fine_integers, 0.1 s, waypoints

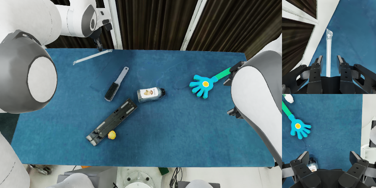R 326 -261 312, -1 1 -100, -100 3 1, 85. L 667 237 78, 2 2 -100, -88 -47 -3, 30. Camera 149 1 775, 36 1 -93, 5 -100 1
32596,-26078,31213,-21911,22481,237,8499,66703,23668,7768,-26681,16075,-101,3007

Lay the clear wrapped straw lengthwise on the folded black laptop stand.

32593,-26078,31210,-21912,22482,238,8500,64909,27695,5811,-26762,16468,-1,3037
